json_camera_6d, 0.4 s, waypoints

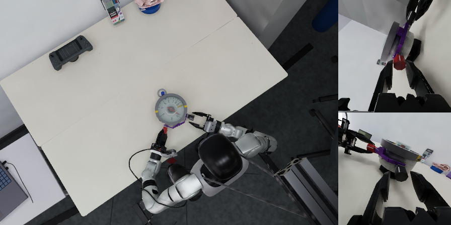R 110 26 1403, -95 -31 7, 29 -94 -17, 40. L -24 92 1389, 31 -93 19, 38 30 87, 24. Camera 1440, -1 -20 -98
{"right": {"position": [0.110, 0.026, 1.403], "rotation": [-0.123, 0.144, -0.982, 0.291, -0.941, -0.175], "gripper": 0.040}, "left": {"position": [-0.024, 0.092, 1.389], "rotation": [0.870, 0.201, -0.450, 0.381, 0.304, 0.873], "gripper": 0.024}}

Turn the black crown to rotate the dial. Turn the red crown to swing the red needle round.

{"right": {"position": [0.109, 0.027, 1.402], "rotation": [-0.216, 0.495, -0.842, 0.217, -0.816, -0.535], "gripper": 0.018}, "left": {"position": [-0.024, 0.092, 1.389], "rotation": [0.870, 0.202, -0.450, 0.382, 0.303, 0.873], "gripper": 0.018}}
